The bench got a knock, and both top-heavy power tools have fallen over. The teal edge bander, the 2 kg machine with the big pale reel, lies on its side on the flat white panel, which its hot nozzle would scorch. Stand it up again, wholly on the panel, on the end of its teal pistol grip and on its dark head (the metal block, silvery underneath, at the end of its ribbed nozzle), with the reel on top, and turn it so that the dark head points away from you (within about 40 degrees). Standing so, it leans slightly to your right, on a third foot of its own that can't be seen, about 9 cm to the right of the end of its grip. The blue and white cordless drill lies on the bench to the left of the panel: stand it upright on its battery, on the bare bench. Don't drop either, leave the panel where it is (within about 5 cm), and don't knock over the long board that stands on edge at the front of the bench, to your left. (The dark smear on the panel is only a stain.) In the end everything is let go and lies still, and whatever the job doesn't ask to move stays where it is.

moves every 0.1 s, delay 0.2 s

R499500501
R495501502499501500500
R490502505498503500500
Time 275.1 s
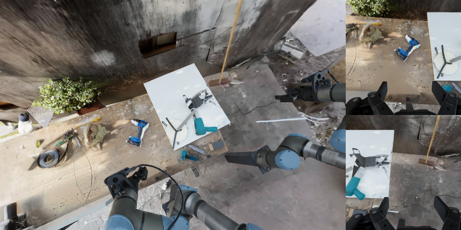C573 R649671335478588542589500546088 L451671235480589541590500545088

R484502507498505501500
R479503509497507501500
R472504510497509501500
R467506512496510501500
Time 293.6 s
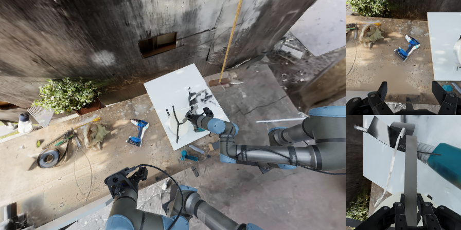C573 R526724318457583536551555434027 L451671235480589541590500545088

R512478512494498517490
R513479513494498517490
R514480513494498516490
R514480513493499516490
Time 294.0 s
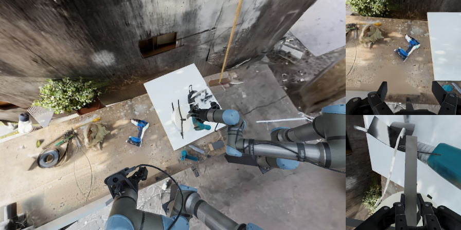C573 R531717322440575528541559430027 L451671235480589541590500545088

R515482513494498516490
R517482514494498517490
R515485512495498514490
R512488510495499512490
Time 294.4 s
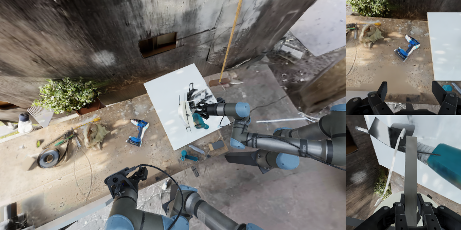C573 R537711327426564521530560426026 L451671235480589541590500545088

R509492507496499509490
R508493506497499508490
R508494505497499507490
R507495505497499507490
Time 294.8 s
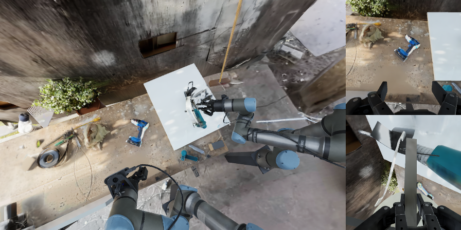C573 R540708330419556517525559423026 L451671235480589541590500545088

R507496505498500507490
R506496504498499506490
R506496503498500505490
R505496503498499505490
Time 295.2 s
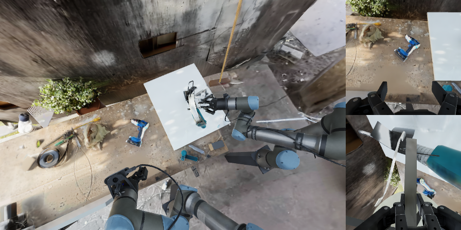C573 R543707332416551516521559422026 L451671235480589541590500545088

R503496502499500504490
R503497503499499503490
R503497501499499503490
R504497502499499504490
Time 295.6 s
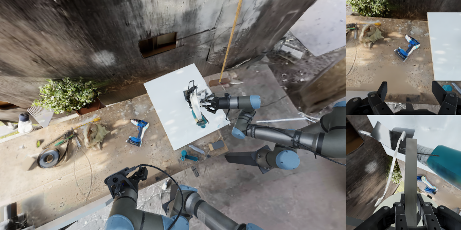C573 R545707333413548514519558421026 L451671235480589541590500545088

R503497501499500504490
R503498502499500503490
R503498501
R503498501499499502490
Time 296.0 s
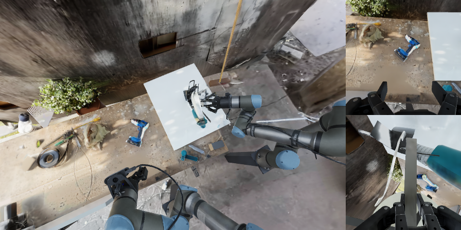C573 R546706334412545514517557420026 L451670235480589541590500545088

R502497500499499503490
R502497501499499503490
R501497501
R502498501500500502490
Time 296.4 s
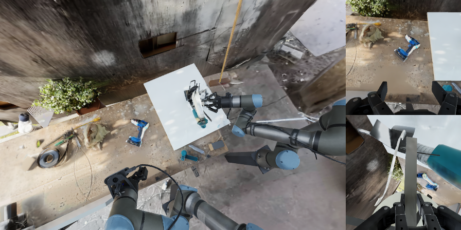C573 R547706335411543512516557419026 L451670235480589541590500545088

R501498500
R502498500499500503490
R502498500
R502498501499499503490
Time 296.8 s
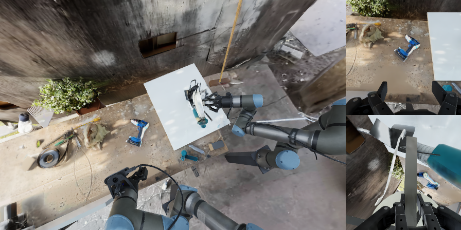C573 R548706335410542512515557419026 L451670235480589541590500545088

R502498501
R502498501
R501497500
R500497499
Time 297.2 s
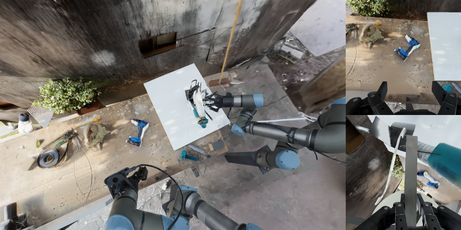C573 R549706336409540512515556419026 L451670235480589541590500545088

R499497499
R499497499
R499497499
R500498499
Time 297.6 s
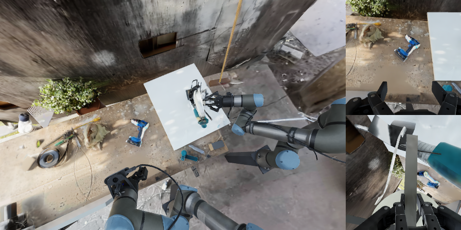C573 R549706336409540511515556419026 L451670235480589541590500545088

hold
hold
hold
hold
R500501500
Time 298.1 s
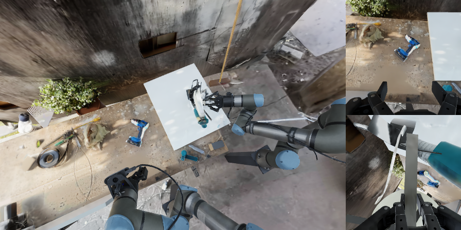C573 R549705335409540511514557419026 L451670235480589541590500545088

R500502500
R500503500
R500504500
R500505500
R500504500
R500504500
R500504500
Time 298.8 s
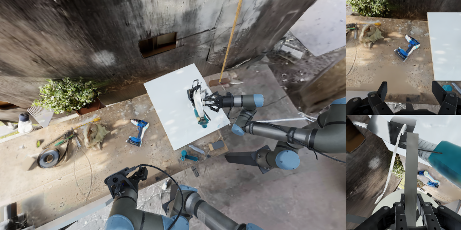C573 R549706335409540511514557419026 L451670235480589541590500545088

R500505500
R500505500
R500504501
R500504501
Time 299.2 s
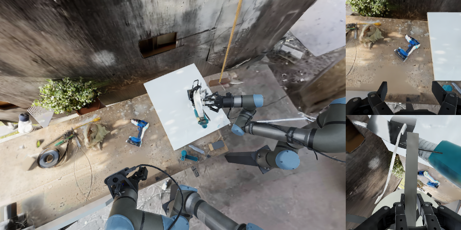C573 R549707335409540511514557419026 L451670235480589541590500545088

R500504501
R500504501
R500504501
R500504501
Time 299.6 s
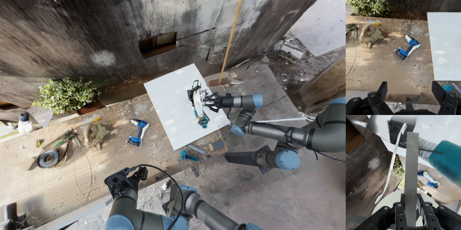C573 R549707335409539511514557419026 L451670235480589541590500545088

R500504501
R500505500
R500504500
R500504501
